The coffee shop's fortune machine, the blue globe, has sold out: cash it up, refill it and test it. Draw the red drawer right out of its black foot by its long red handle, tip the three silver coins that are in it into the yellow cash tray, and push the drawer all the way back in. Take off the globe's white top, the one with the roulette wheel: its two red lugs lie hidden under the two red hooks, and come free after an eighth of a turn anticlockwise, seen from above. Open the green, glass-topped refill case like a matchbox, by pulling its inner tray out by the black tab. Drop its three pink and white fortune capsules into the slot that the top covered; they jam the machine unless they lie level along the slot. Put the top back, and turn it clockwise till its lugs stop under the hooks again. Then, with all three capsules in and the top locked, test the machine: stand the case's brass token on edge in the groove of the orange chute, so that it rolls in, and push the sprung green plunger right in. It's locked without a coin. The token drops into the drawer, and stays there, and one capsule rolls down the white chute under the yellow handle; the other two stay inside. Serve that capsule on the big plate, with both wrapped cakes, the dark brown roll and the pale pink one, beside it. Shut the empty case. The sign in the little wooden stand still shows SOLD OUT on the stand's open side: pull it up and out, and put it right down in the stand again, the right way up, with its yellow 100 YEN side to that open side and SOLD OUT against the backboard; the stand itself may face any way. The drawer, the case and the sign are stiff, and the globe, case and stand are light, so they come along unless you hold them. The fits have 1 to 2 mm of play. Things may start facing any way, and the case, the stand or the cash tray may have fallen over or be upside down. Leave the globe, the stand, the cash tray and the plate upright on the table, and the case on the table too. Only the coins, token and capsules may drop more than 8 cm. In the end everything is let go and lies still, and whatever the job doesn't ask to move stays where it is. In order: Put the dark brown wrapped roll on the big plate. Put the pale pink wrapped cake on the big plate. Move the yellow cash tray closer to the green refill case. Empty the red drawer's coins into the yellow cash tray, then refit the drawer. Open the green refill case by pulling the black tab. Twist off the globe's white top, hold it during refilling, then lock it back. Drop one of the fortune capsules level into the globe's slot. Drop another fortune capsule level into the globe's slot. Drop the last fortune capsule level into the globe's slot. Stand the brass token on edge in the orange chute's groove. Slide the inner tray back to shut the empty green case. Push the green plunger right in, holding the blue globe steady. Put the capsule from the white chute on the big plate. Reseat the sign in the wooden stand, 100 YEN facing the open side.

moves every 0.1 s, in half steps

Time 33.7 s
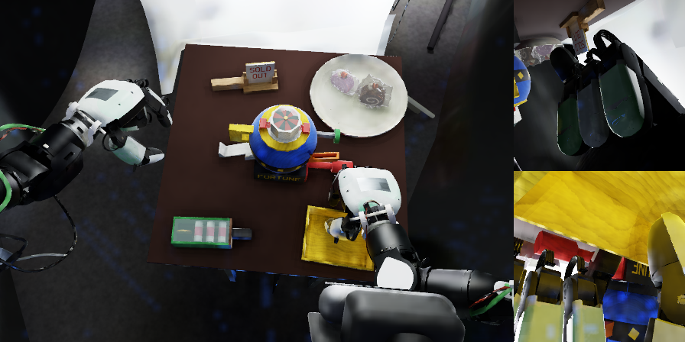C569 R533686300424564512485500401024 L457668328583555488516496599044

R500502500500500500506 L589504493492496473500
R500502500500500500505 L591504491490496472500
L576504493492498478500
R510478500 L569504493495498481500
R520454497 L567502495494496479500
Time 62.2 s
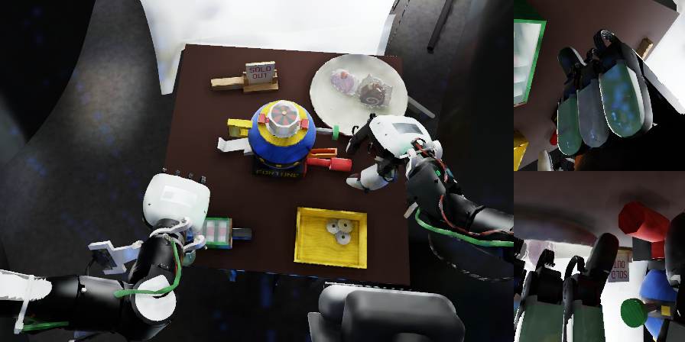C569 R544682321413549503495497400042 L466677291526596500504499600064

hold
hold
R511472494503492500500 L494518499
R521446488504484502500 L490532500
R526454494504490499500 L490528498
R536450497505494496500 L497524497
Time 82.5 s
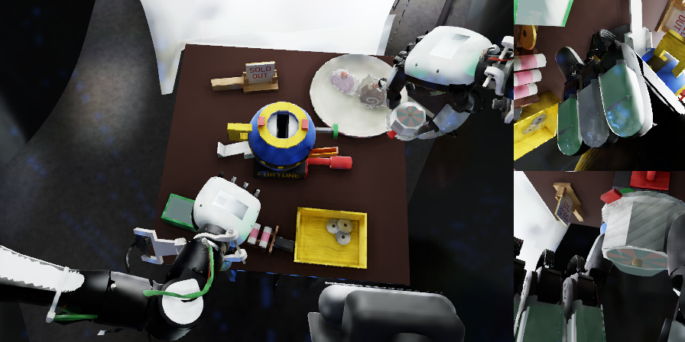C569 R558643326445570455562499422044 L484678289526596492530499595058

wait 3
L519512508
L538524516
L543534512
L541538503
L523524497499502498462
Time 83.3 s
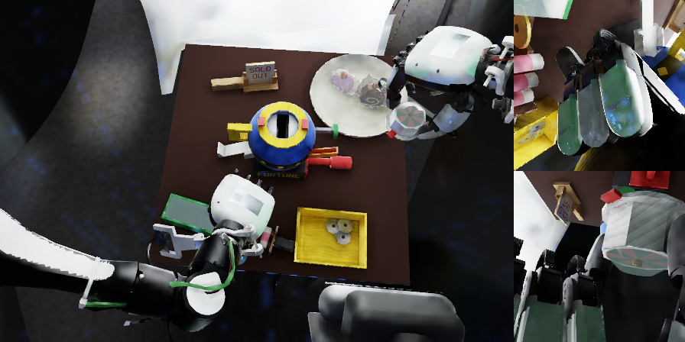C569 R558643326445570455562499422044 L490683292525596493530499595053

L511512494497502500462
L505502496498500501474
L501500502500500500488
L502500499500500500489
L500500500500500500489
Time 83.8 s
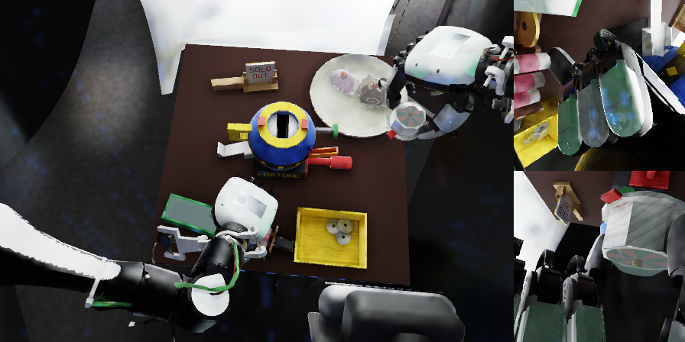C569 R558643326445570455562499422044 L491684291525597493530499595034

L503474503
L503448507
L509418521500494497490
L512402531503490497490
L519394543505490496490
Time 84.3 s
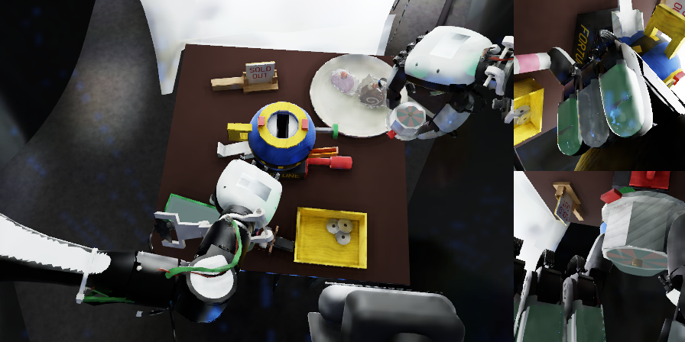C569 R558643326445570455563499422044 L492670294523597492528502596034

L523392548503490495490
L529404561502488493490
L533414573503488495490
L539442577503490495490
L542464574503492495490
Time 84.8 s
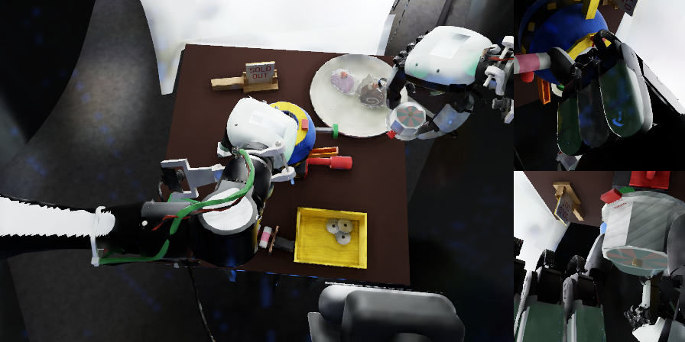C569 R558643326445570455563499422044 L498652310526597496519499598034

L536480561502494499490
L531490552499494498490
L529494546
L524498540500498500490
L519498531
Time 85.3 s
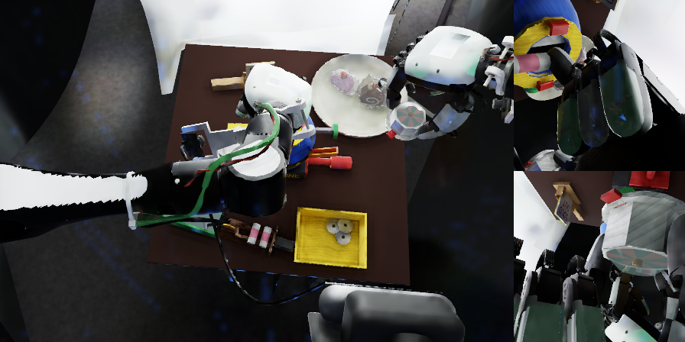C569 R558643326445570455563499422044 L503650321525597497515500599034

L515498519
L513498516500498497490
L511498514
L510498515
L510498515
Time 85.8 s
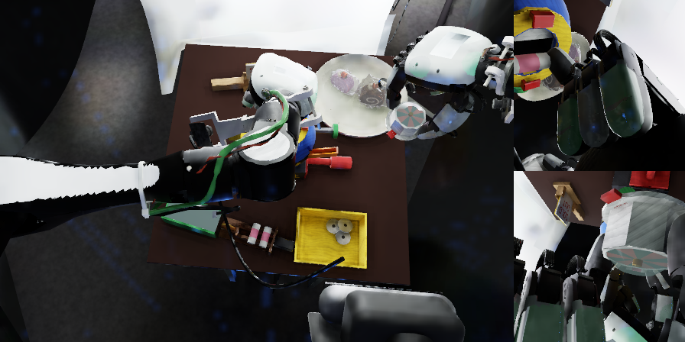C569 R558643326445570455563499422044 L505650325526596497513499599034

L510498515
L510498512500498500490
L508498509
L508498504
L504498502
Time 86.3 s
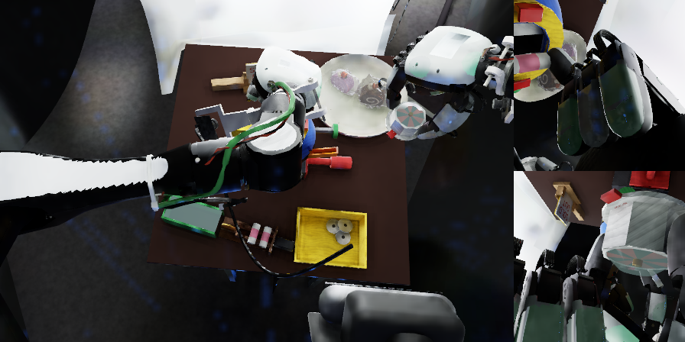C569 R558643326445570455563499422044 L506650328526597497513499599034

hold
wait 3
L506508508503496500490
L511518514504492499490
L510516510503494500522
L506512501500498503522
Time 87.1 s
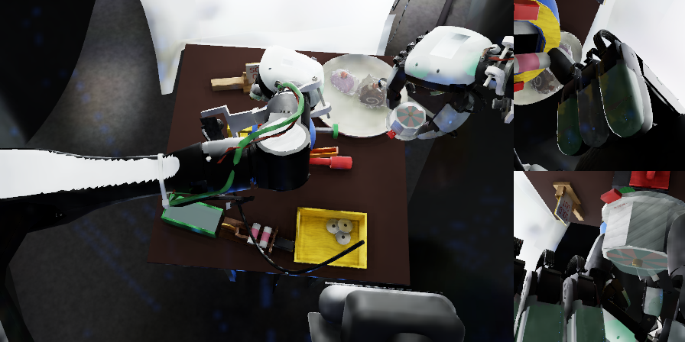C569 R558643326445570455563499422044 L508652330527596500509498600038

L502504499501500502515
L500500500500500500510
L499502498500500500507
L500502500500500500506
L499502498500500500505
L499502498500500500505
L490486485498502501505
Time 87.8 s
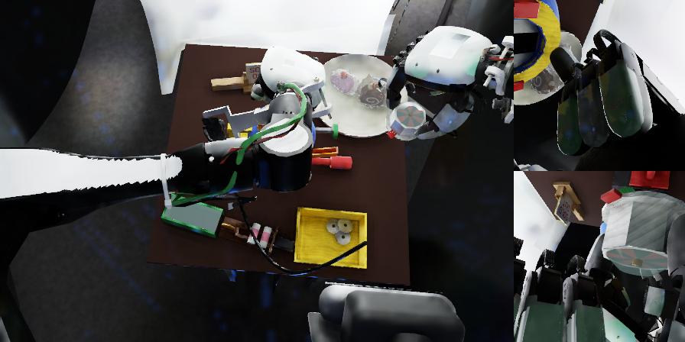C569 R558643326445570455563499422044 L508652329526597500509498600046

L481470469498504501505
L468472454500504497506
L458484444502504499505
L450494438500504500505
L450502435498506501505
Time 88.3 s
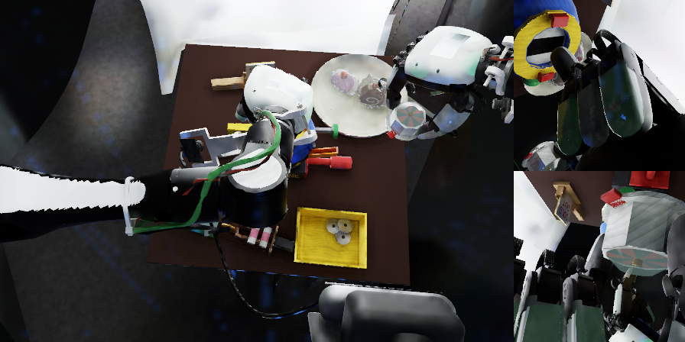C569 R558643326445570455563499422044 L502648317526597499515497599047

L450508435498506501505
L449510433500506500505
L462508456500502500505
L462520459498502501506
L461532454498506501505
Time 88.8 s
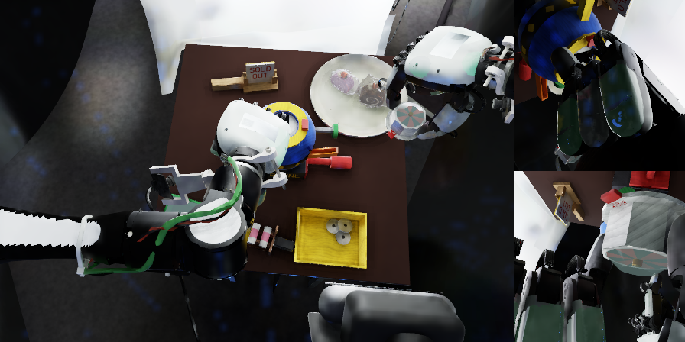C569 R558643326445570455563499422044 L494650305526596498519497598048

L456542443497508503505
L460552447498506501505
L464560455498506501505
L465566459495508504505
L468562464497506505505
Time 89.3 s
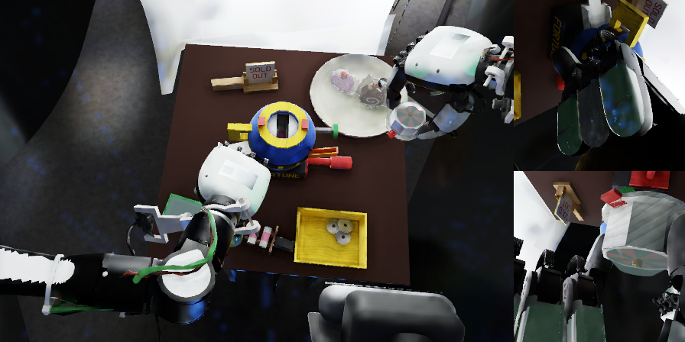C569 R558643326445570455563499422044 L487663294527596495526498597049

L472556471498504504505
L478548476498504504505
L482538481498504504500
L489524486
L491520489
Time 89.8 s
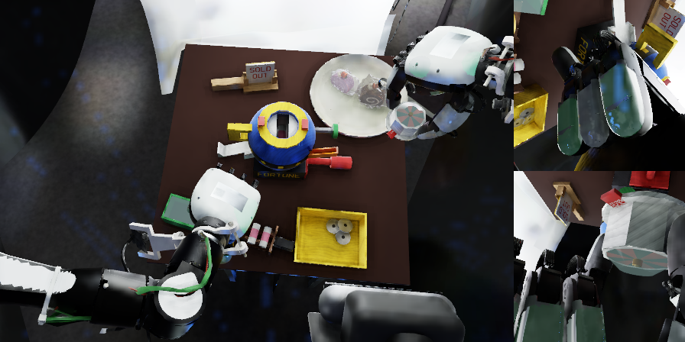C569 R558643326445570455563499422044 L484672290526596494528498596049

L492518491498502501500
L494518489
L495516491
L494516492500502500500
L494516492
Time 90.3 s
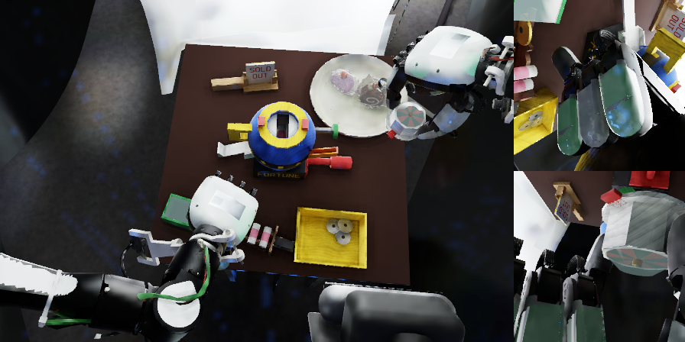C569 R558643326445570455563499422044 L483675288526596493529499596049

L494516492498502501500
L495510497
L499504498
L499502498
hold
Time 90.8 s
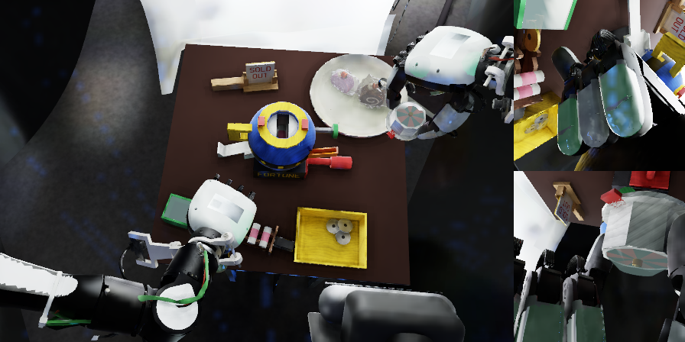C569 R558643326445570455563499422044 L482677288525596493530499595049

hold
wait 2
L524506504
L549512510
L569518509
L573522505
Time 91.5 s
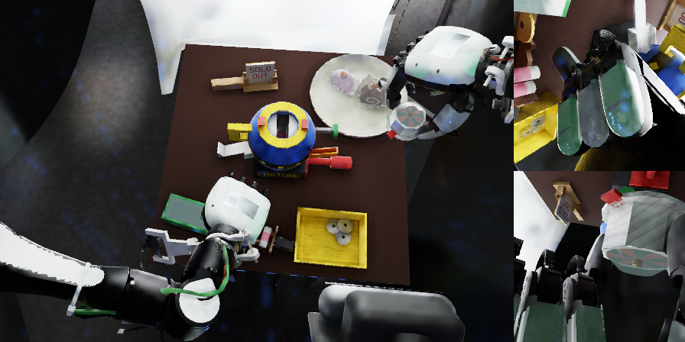C569 R558643326445570455563499422044 L489679290524597493529499596049

L557528498
L540532496
L522520495499502498468
L509510495498500501468
L504502499500500500479
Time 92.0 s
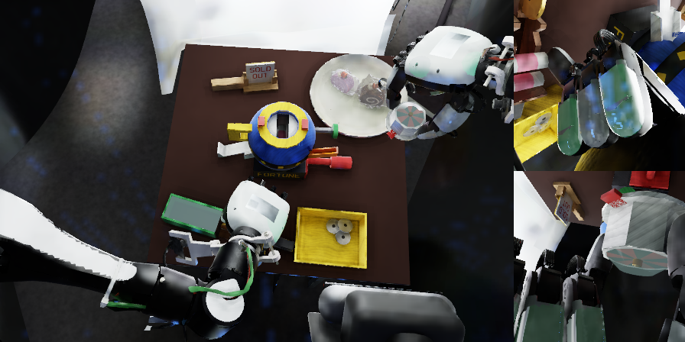C569 R558643326445570455563499422044 L496684290525596493530499595034

L502502499500500500489
L500502500500500500489
L500500500500500500489
L501474504
L502450506500498500490
L506420521500494497490
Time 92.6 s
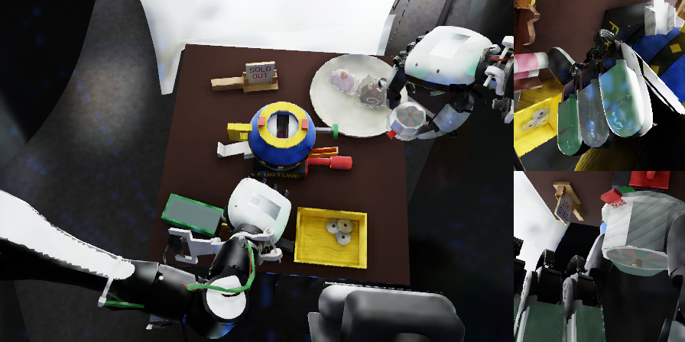C569 R558643326445570455563499422044 L496679290524597491530502596034

L509404534503490497490
L511394545505486496490
L514394550503486495490
L519406562503486495490
L520416576505484496490
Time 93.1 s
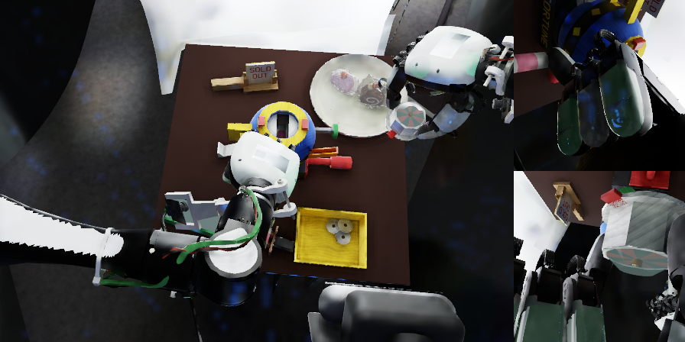C569 R558643326445570455563499422044 L498657300525597494520501598034

L522442582503484497490
L527464578502488496490
L524480565500492497490
L518490555500494500490
L518494547500494500490
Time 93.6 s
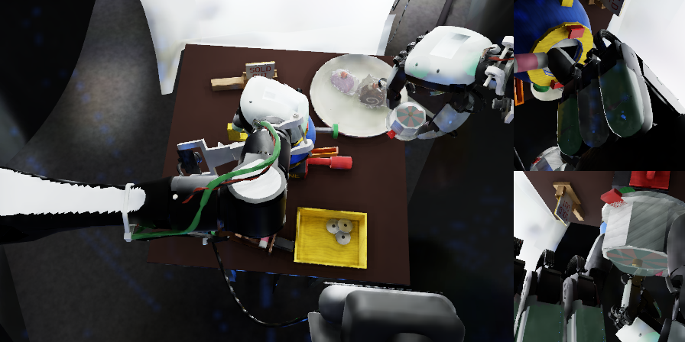C569 R558643326445570455563499422044 L502650317525597498511500599034

L515496542
L514498533502498499490
L509498521
L508498517500498500490
L508498517
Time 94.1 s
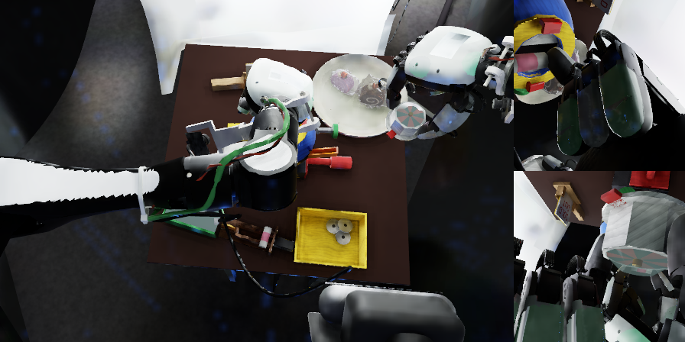C569 R558643326445570455563499422044 L503650323526597498509499600034

L508500517
L507498515500498500490
L507498515
L507498515
L506498511
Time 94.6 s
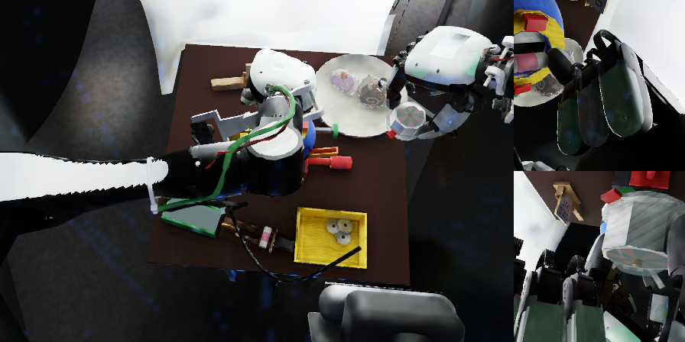C569 R558643326445570455563499422044 L504650327525597499507499600034

L504498505
hold
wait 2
L512502508502500499490
L521506517
L520512515
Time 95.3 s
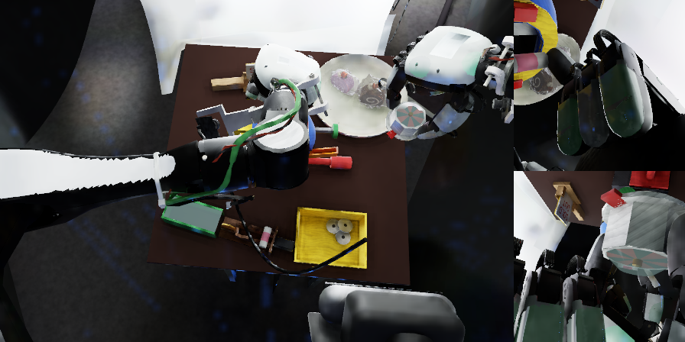C569 R558643326445570455563499422044 L507650329526596500507499600034

L515516509
L507512502500500500522
L503506500501500502522
L501502502501500502515
L500502500500500500510
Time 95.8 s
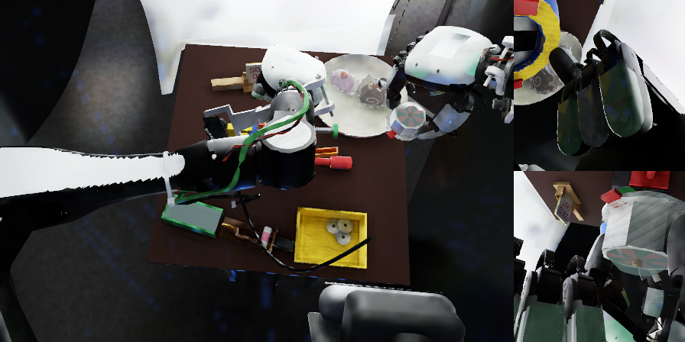C569 R558643326445570455563499422044 L509652330526596500508498600044

L500502500500498500507
L497502500500498500506
L497502500500500500505
L497502500500500500505
L490486485500502500505
L482470471500502497505
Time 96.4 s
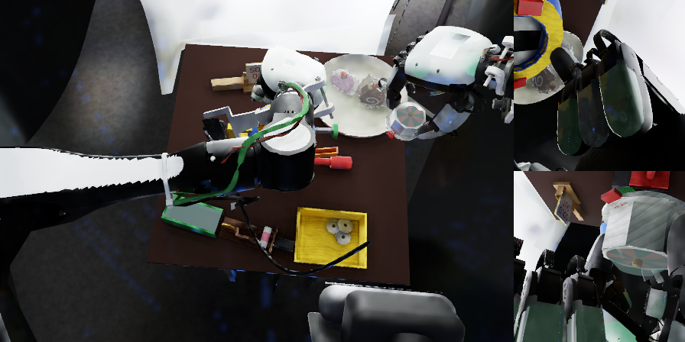C569 R558643326445570455563499422044 L508651328527596499508499600046

L470474453499504493505
L461486442499506493505
L454496440498504494505
L453502438497504493505
L451504436497504493505
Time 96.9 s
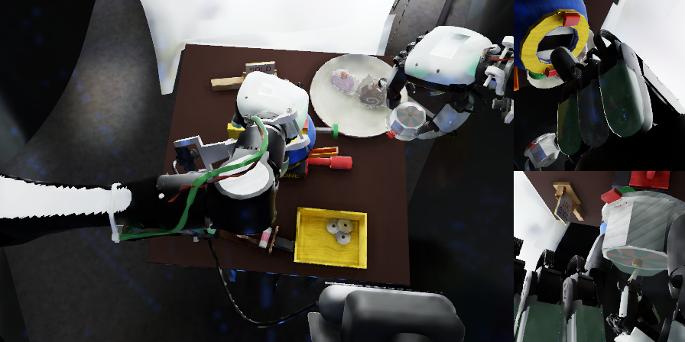C569 R558643326445570455563499422044 L502648314533594497514499599047

L449508433498504494505
L463506458499502496505
L467518459499504496505
L464530452498506491505
L458538441495506494505
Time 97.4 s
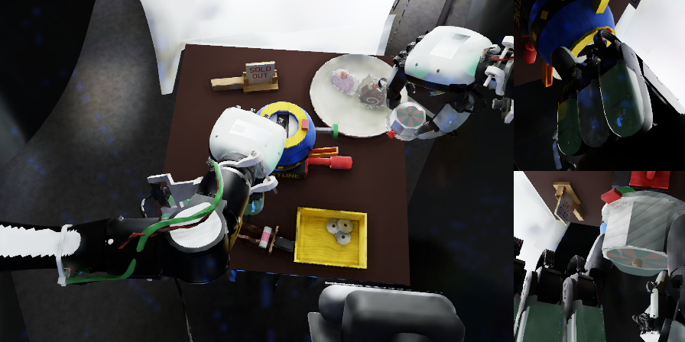C569 R558643326445570455563499422044 L495651302539592493520499598048

L457550450496506495506
L462558459498506494505
L466556464496504498505
L465562466496504501505
L472566471497506497505
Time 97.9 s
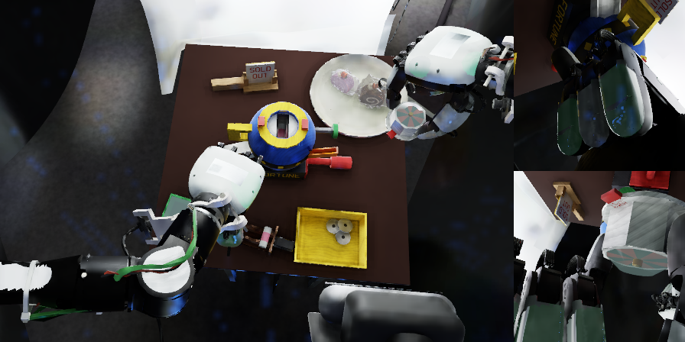C569 R558643326445570455563499422044 L490663294546588491524498597049

L476554476496506501505
L474548477495504504505
L485540484499504498505
L482540484
L482534487498502501500
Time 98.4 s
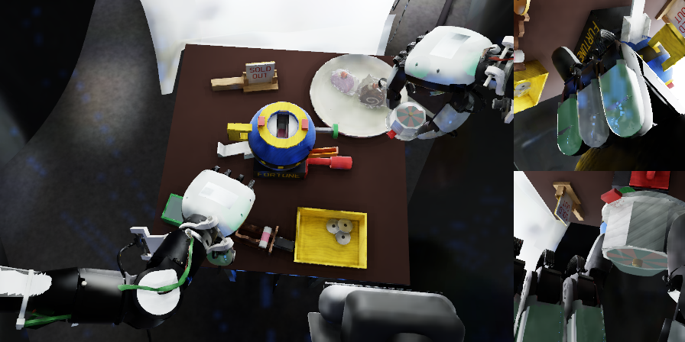C569 R558643326445570455563499422044 L487674289547587487528499596049

L488528492
L491524492498502501500
L494520492
L494516492500502500500
L494516492
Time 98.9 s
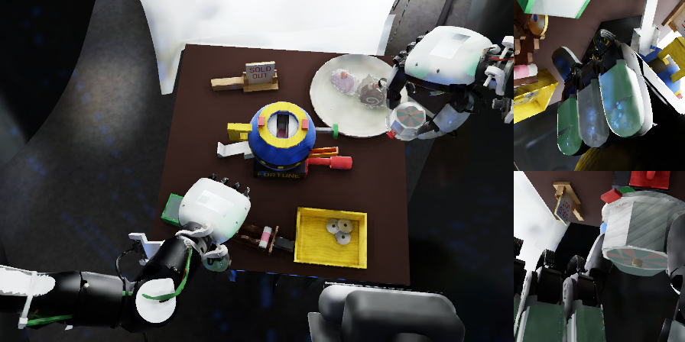C569 R558643326445570455563499422044 L486678287548587486529499596049

L494518492500502500500
L495516494
L495510497
L497504500
hold
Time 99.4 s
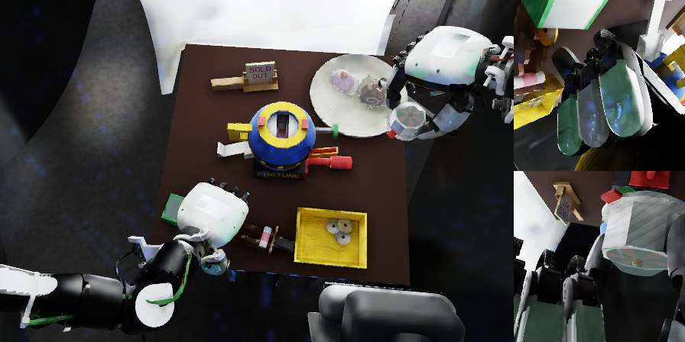C569 R558643326445570455563499422044 L485680286548587486530499595050

hold
L527502504
L553502509
L576504508499498496500
L583506505
L570516498
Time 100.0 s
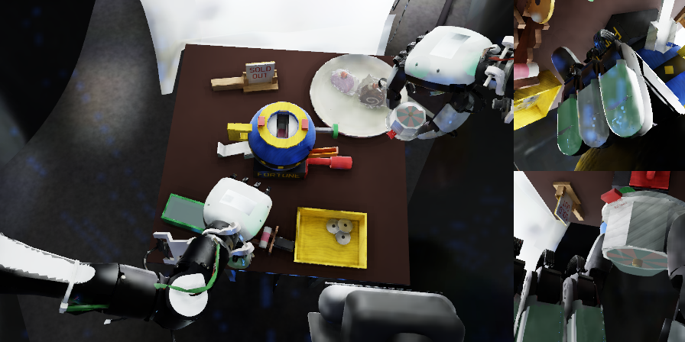C569 R558643326445570455563499422044 L496682289547587487528499596050

L556524493
L531518493500502500468
L513510494500500500468
L505502496500500500479
L499502498498500501489
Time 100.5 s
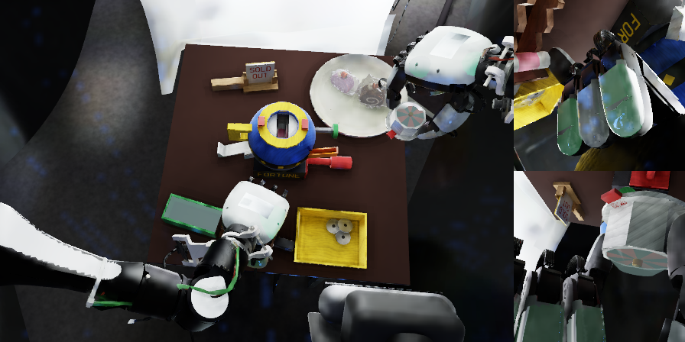C569 R558643326445570455563499422044 L501684289548587487528499596034

L499502498498500501489
L499502498500500500489
L500472503500498500490
L501442507
L505408522500492497490
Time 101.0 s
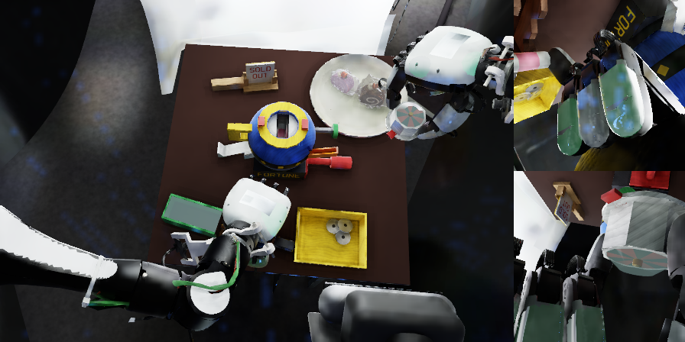C569 R558643326445570455563499422044 L501678288546588485528502596034

L506388536502488496490
L507384551503484495490
L512384560505484493490
L516404577505482493490
L520422592505482493490
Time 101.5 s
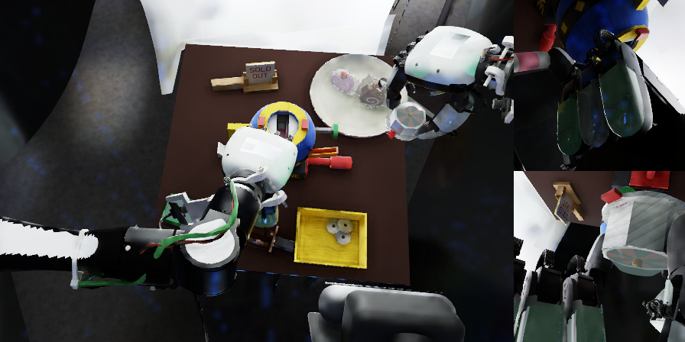C569 R558643326445570455563499422044 L503655301548587492516500599034

L518454586502486496490
L518476567502490496490
L513490551500492497490
L510496538
L507496525
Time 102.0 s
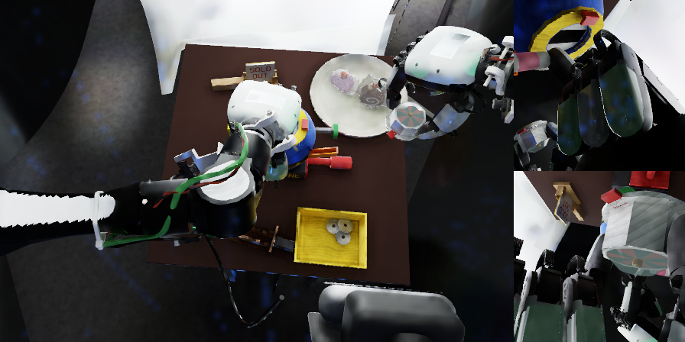C569 R558643326445570455563499422044 L505650315550586496509499600034

L506498521500498500490
L507500518
L507500518
L505498516500498500490
L504498515
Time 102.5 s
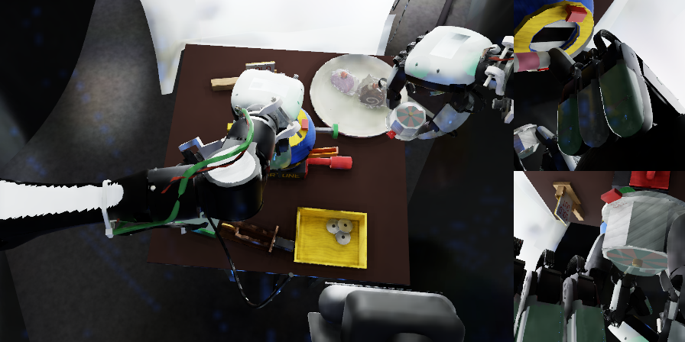C569 R558643326445570455563499422044 L506650319550587497507500600034

L504500515
L503500513500498500490
L502500509
hold
hold
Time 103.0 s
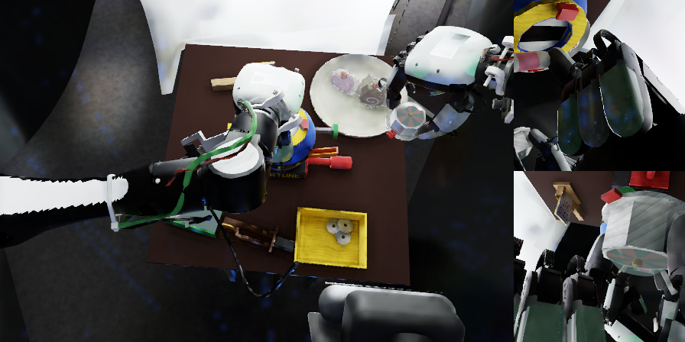C569 R558643326445570455563499422044 L507650322550587497506499600034

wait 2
L503502520
L505504542499498498490
L505510545
L503516536
L504512517498500501522
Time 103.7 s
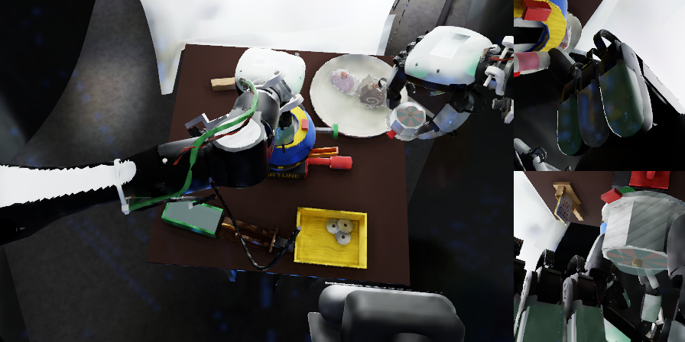C569 R558643326445570455563499422044 L508651329551586497505500600035

L502508506498500501522
L503504500500500500515
L502502499500500500510
L500502500500500500507
L500502500500500500506
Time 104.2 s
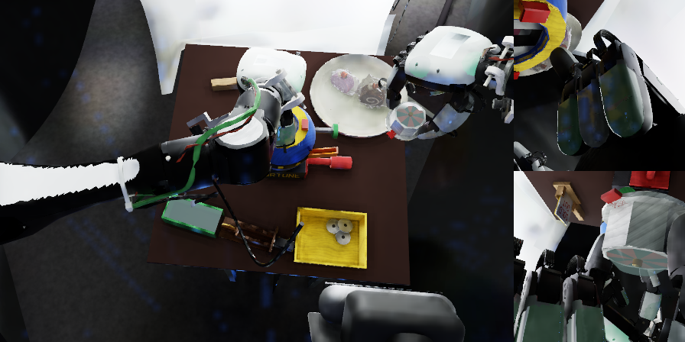C569 R558643326445570455563499422044 L508652330550586497505500600045

L499502498500500500505
L499502498500500500505
R470500498 L500502500500500500505
R441500496500498500490 L498502501500500500505
R447500494 L497502500500500500505
R437500492502492499490 L491492495500500503500
R429502495 L484480493501502504500
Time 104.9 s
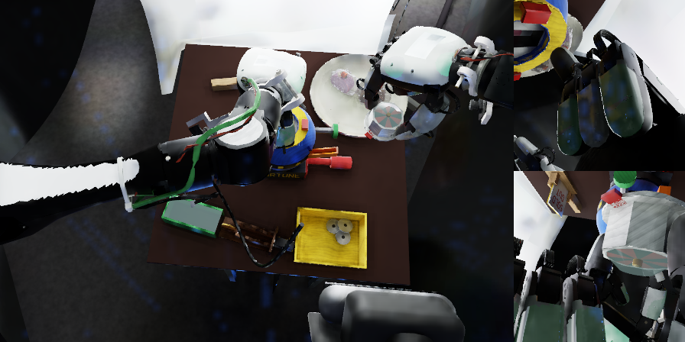C569 R548643326444570455562499421044 L507651329549587496506501600046

R425502496502494499490 L481474492
R417502492503492500490 L463480486502502506500
R415504494503492500490 L443490477502504512500
R418506494502492499490 L437496473502504512500
R421510494502494499490 L429498472503504513500
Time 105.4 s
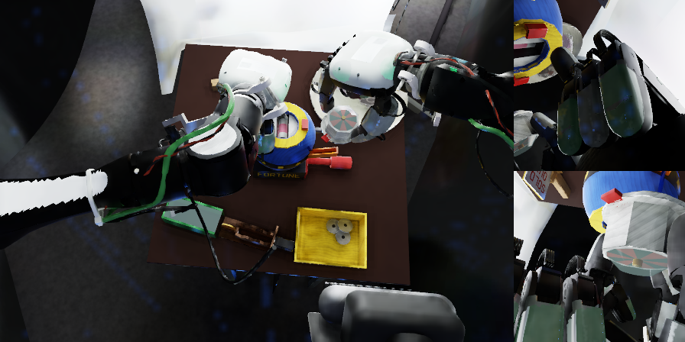C569 R531644325445569454564500423044 L498648324541591496512499599046

R421512494503494497490 L424498469504506515500
R431512494503492497490 L431500471502504512500
R444510494502492499490 L437500476502502509500
R457508494 L445500480502502509500
R466508496 L455500482502502506500
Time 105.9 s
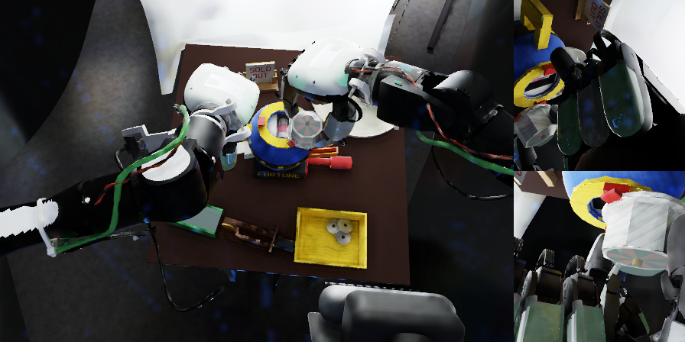C569 R518646324446570453566499425044 L485648318532595496517498599047

R472508497 L463500486501502504500
R480506498 L474500490
R489502499 L480500491500500503500
R494500499 L481500492
L482500491503500503500
